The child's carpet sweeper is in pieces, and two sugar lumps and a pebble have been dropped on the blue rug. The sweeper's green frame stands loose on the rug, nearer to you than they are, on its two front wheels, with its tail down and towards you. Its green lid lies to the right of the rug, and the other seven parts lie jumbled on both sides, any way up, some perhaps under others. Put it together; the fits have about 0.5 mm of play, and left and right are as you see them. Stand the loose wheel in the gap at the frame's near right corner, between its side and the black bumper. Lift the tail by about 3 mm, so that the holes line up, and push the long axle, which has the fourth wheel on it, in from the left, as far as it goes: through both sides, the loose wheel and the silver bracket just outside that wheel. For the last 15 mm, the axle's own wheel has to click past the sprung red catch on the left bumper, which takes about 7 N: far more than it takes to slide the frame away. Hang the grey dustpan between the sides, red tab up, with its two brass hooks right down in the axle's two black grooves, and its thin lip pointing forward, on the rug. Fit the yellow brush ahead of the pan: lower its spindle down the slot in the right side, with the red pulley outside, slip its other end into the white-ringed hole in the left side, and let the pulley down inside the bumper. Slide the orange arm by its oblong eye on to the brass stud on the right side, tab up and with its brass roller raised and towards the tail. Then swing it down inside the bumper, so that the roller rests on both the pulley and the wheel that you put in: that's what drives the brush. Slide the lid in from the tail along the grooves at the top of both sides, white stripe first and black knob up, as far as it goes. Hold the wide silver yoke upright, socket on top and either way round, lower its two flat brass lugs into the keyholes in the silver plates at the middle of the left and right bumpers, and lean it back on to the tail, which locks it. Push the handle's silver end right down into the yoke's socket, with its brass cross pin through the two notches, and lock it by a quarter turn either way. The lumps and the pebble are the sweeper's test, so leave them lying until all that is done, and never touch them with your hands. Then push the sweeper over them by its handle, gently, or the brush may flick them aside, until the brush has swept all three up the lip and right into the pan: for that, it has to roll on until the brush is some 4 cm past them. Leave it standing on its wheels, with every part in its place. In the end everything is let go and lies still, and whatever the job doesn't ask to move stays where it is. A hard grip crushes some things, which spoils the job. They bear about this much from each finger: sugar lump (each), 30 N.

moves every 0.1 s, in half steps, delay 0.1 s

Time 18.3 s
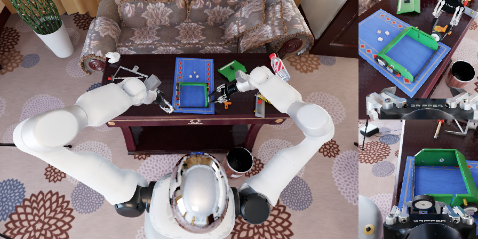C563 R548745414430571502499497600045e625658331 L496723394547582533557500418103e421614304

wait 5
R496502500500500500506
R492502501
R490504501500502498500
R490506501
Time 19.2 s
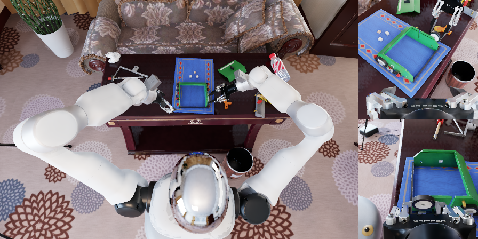C563 R547745415430571502500496600046e624658331 L496723394547582533557500418103e421614304

R494510496
R498514498
R500520496
R500522496
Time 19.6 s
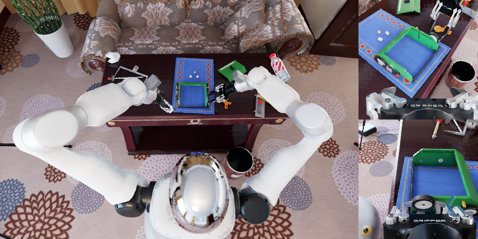C563 R546746415430571503501496600046e624659332 L496723394547582533557500418103e421614304

R500520498
R500520498
R502514498
R502516496
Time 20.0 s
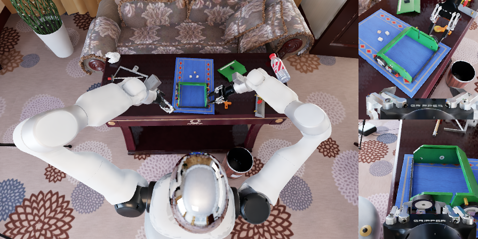C563 R545749415430571503500496600046e624660333 L496723394547582533557500418103e421614304

R502518498
R502516498
R502508498
R502504498
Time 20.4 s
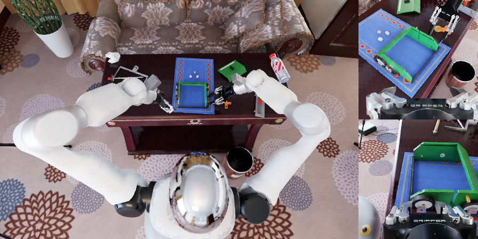C563 R545751415430571503500496600046e623661333 L496723394547582533557500418103e421614304

R502504498
R502504498
R502504498
R502504498
R502504498
R502504498
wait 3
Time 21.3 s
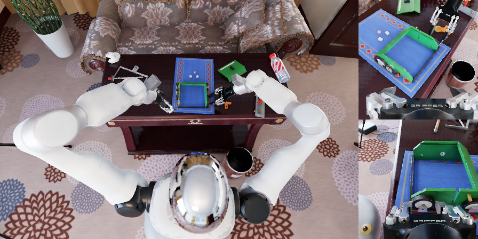C563 R546752415430571503500497600046e623661333 L496723394547582533557500418103e421614304

hold
R500498500498500500514
R500498500498500500509
R500498502500502500506
hold
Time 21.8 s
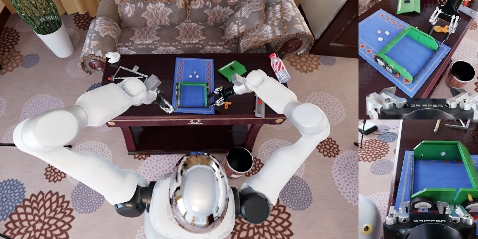C563 R546752415430572502500497600054e623661333 L496723394547582533557500418103e421614304

hold
hold
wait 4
R512488499 L475506514502504502490
R524474500 L450510528506506505490
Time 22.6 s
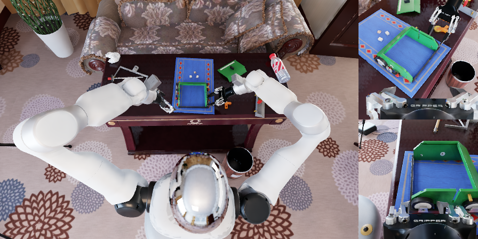C563 R546752415430572502501497600054e624660333 L495723394547582532556501417102e421614304

R532468501 L435512541506504505493
R522478502 L456508528504504504500
R520502500498500496486 L454508530504504504490
R522520498496500494486 L446510532506506504490
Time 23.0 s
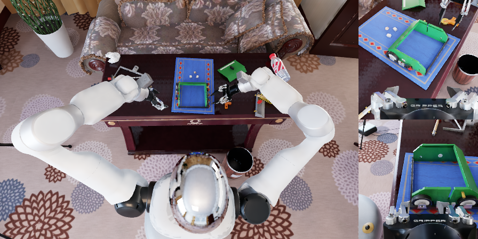C563 R551747415430572502501498600053e625659331 L485725400545582534552506415093e418616305

R524526500495500492490 L433512542508504505492
R516522499496500494500 L454508528506504504500
R504510500 L456508528504504504490
R500506500 L445512535506506505490
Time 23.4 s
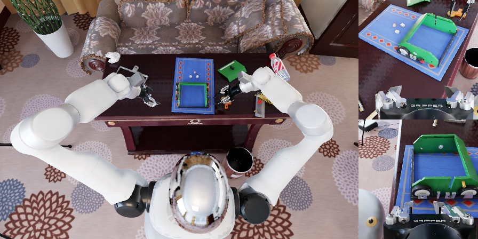C563 R555750415433574501501500600041e625660332 L475727406544582535548511413083e415619306

R500504500 L433512542508506505492
L454508528504504504500
L454508528504502504490
R498504498 L445510535506506505490
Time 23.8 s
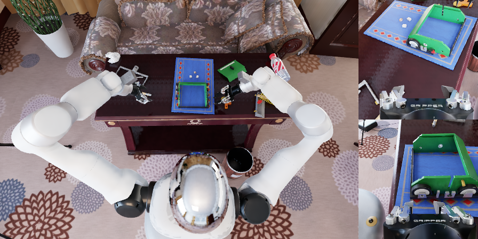C563 R555750415433574501501500600041e624660332 L465730411543582537544517412073e413622308

L431514540508506505493
L452508530506504504500
L452508528504502504489
L444510533506506505489
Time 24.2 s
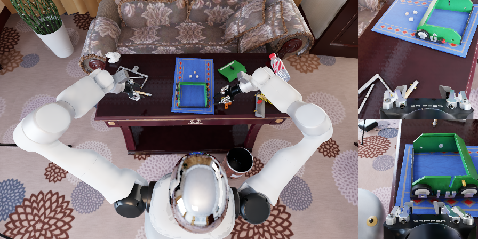C563 R555750415433574501501500600041e624660332 L455732417542582539540521411065e411624311

L431514540507506507492
L452508528504504504500
L452506530506504504490
L443510535508506505490
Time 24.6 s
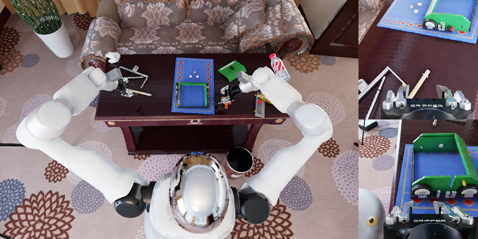C563 R555751415433574500501500600041e624660332 L445734423541582540534527410054e410628314

L431514538507504507493
L450508528504502506500
L452506528506504504490
L442510533506508505490
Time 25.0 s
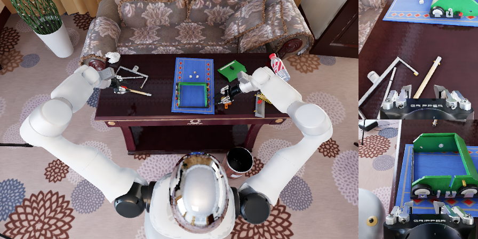C563 R555751415433574500501500600041e624660332 L435736428540582542530531410046e409631317

L429514540507506507493
L452506530506504505500
L452504530506504504500
L445508535508506505500
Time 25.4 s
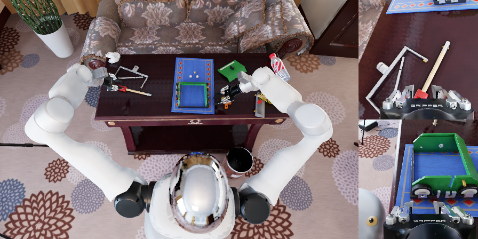C563 R555751415433574500501500600041e624660332 L424739435539581543524536410037e407637322

L429512540509506507500
L452506528504504504500
L450504530506502504500
L445506537508506505500
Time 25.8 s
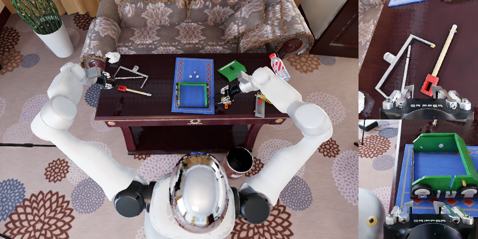C563 R555751415433574500501500600041e624660332 L414742440539581545518541411037e407643327

L435512535507506507500
L450506528506504505500
L458502527506502504500e491538513
L462504523504504504500e489540511
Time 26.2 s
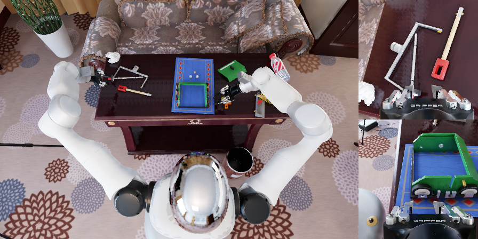C563 R555751415433574500501500600041e624660332 L404744446538580547513545412037e406650332

L464502521504502504500
L472498520504502504500
L477500516
L481500514504502502500
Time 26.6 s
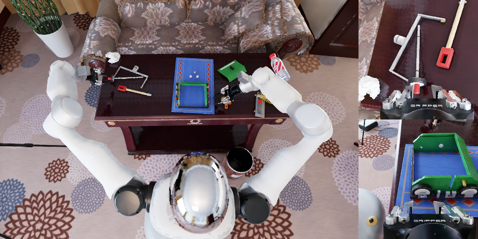C563 R555751415433574500501500600041e624660332 L397745449537580547510547412037e405657334

L487498513e492520501
L489498511e492522501
L485498511502500500500
L483500511
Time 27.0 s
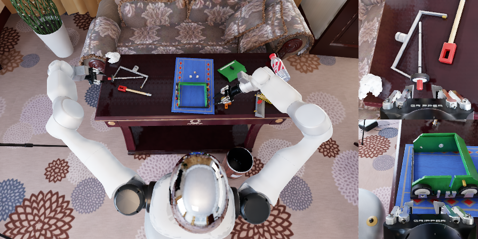C563 R555751415433574500501500600041e624660332 L395746451537579548509549413037e404661335

L489498509502500502500
L496496506
L502496504
L502496502
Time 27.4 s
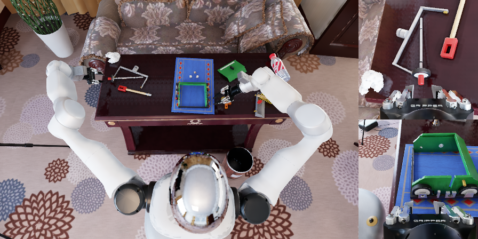C563 R555751415433574500501500600041e624660332 L393746452537579549509549413037e405663336

L502496502
L502500502
hold
hold
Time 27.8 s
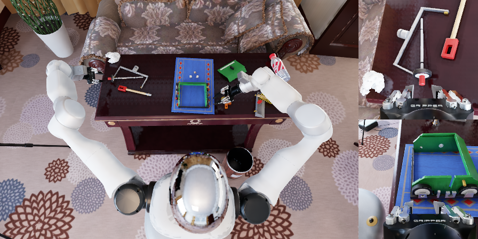C563 R555751415433574500501500600041e624660332 L393745452537579549509549413037e405663336

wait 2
L507516509
L513528517
L518530519
L509514513
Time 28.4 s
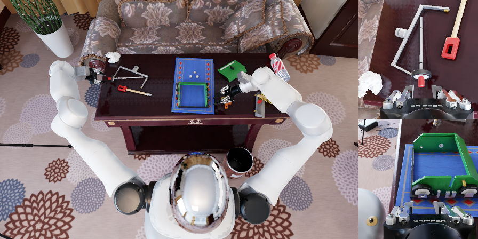C563 R555751415433574500501500600041e624660332 L395749454537579548508549413037e406665338

L505512512
L505512512
L509514511e498524504
L507510509e496522502
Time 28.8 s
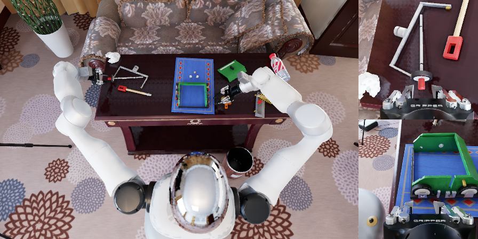C563 R555751415433574500501500600041e624660332 L396753456537580548508549413037e408668340

L505506510
L498510506
L501510508
L505508508
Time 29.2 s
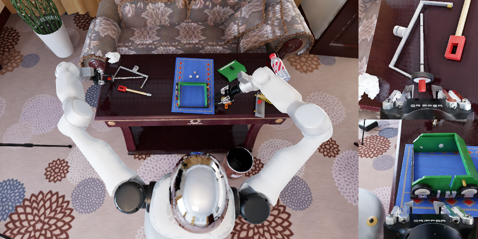C563 R555751415433574500501500600041e624660332 L397755457537579549508549413037e408671341

L502502504500502500464
L500500502500502500464
L500498502502500500475
L500498502500500500488
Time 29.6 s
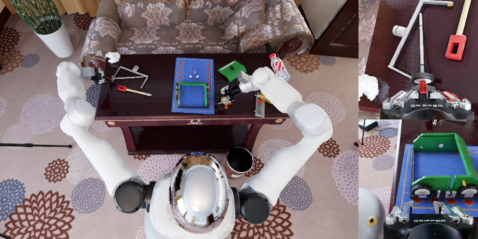C563 R555751415433574500501500600041e624660332 L398756458537579549507550413014e408673342

L502500498500500500487
L498498500500498500487
hold
hold
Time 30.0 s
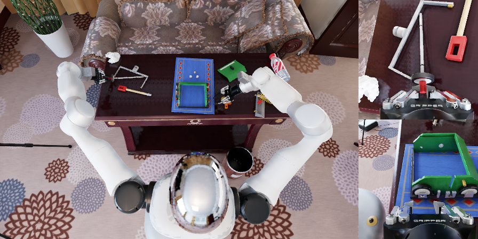C563 R555751415433574500501500600041e624660332 L398756458537579548507549413014e408672342

hold
hold
L498470500
L498442500
L517426489498502498490
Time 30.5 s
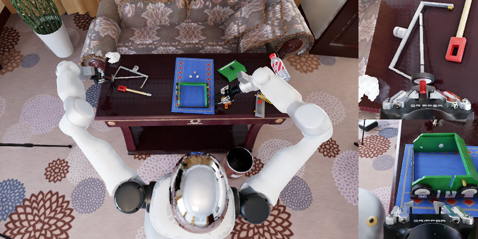C563 R555751415433574500501500600041e624660332 L398752458537580548508549413014e408670341

L538434471492504497490
L557464457486506495490
L562492453484506495490
L562506447484506495490
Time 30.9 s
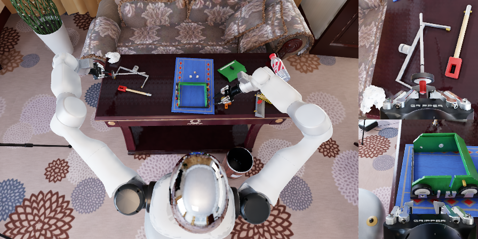C563 R555751415433574500501500600041e624660332 L405741453539581543507543410014e406661337

L539504467490504497490
L539502467490504497490
L551502458486504497490
L562500451484506497490
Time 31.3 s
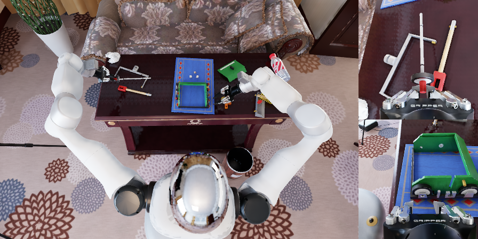C563 R555751415433574500501500600041e624660332 L412742446542584535506536407014e405656334

L540502469490504499490e493490487
L540502469490504497490e493490489
L553498460488504495490
L562500451486506495490
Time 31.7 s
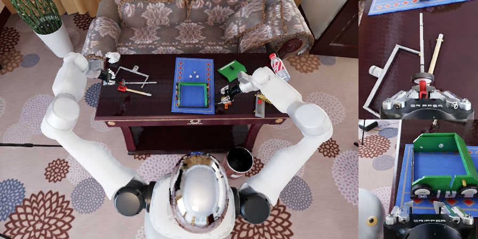C563 R555751415433574500501500600041e624660332 L423742437545586526505527404014e405653331

L542500469490504497490
L539502467490504499490
L551500458488504497490
L564500451484506495490
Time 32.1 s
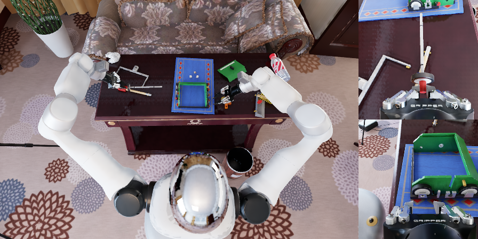C563 R555751415433574500501500600041e624660332 L431741430547586518504519402014e405650330

L540502469490504499490
L540500471492504499490
L551498458488504497490
L562500449484506495490
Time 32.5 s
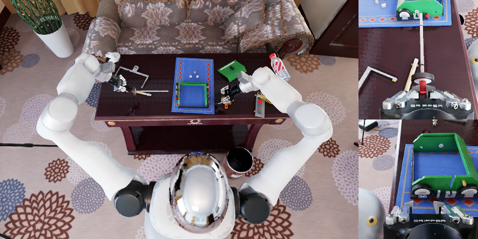C563 R555751415433574500501500600041e624660332 L440741423549586510502511401014e405648329

L540500469490504499490e516482505
L523522484494504500490e515492511
L513538489
L515546487496502498490
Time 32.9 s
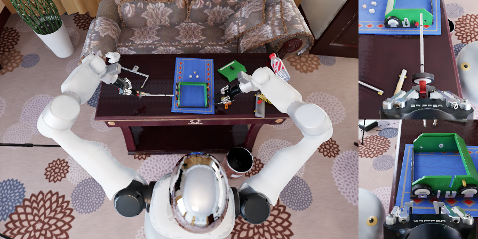C563 R555751415433574500501500600041e624660332 L447742418551586504500505400014e407645329

L513536487
L507520493
L508516495
L506518500
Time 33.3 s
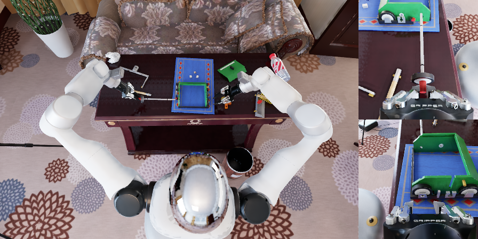C563 R555751415433574500501500600041e624660332 L449749416551586502499503400014e407648331

L506520498
L506518498
L506516500
L508516497
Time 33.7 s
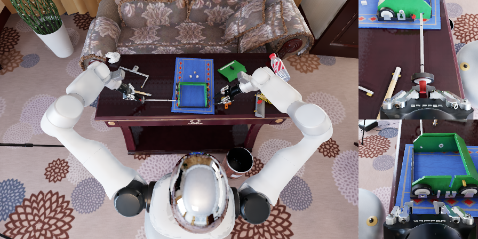C563 R555751415433574500501500600041e624660332 L450753416551586502500503400014e407649332

L508516499
L508510499
L506504498
hold
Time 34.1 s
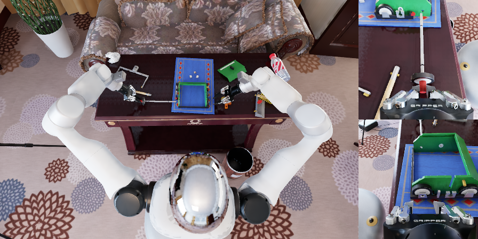C563 R555751415433574500501500600041e624660332 L450755416551586502500503400014e408650333

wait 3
R492508499 L506500502
R486516499 L506500502
R482520497 L506500502
R486516499 L506500500
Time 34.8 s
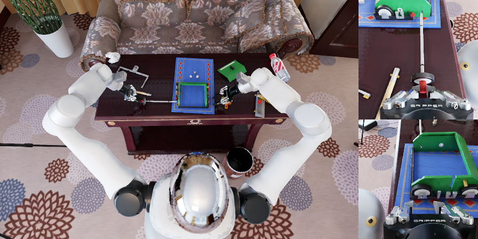C563 R553753415433574501501500600041e624660333 L451755416551586502499503400014e408650333

R488510499 L506502500
R490510499 L508502499
R488510499 L508502501500502498490
R488510499 L510502499
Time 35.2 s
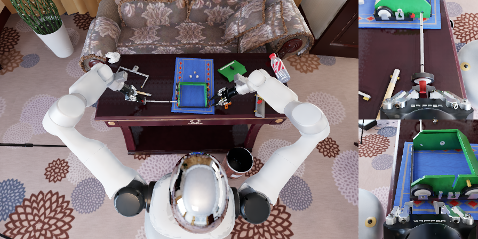C563 R551755415433575501501500600041e623661334 L452755416552586502499503400014e408649333

R490506499 L504502500
R494502498
R496500500
R496498500
